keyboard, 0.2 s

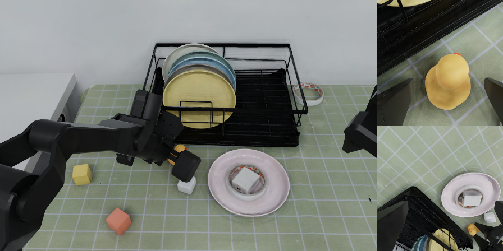R 279 415 379, -21 96 18, -65 0 -76, 86. L -59 608 492, 38 81 46, 78 -1 -63, 70. Camera 630, -3 71 70, 100 4 0

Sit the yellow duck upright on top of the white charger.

L> f6 x34
